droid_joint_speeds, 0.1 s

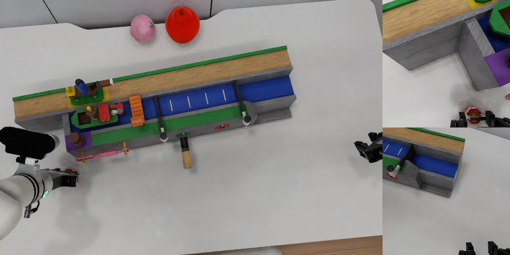R joints 6 53 -108 -120 70 61 14, 291 -315 171, 32 14 -94, 41 -91 0, 28. L joints -19 -74 132 91 128 50 158, 321 315 40, 26 -6 -96, -28 -96 -1, 35. Camera 165 48 932, 25 -3 -97, -12 -99 0

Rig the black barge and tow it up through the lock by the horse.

[0.00, 0.00, 0.00, 0.00, 0.00, 0.00, 0.00, 0.56, 0.01, 0.02, 0.00, -0.07, -0.13, -0.07, 0.19, 1.00]
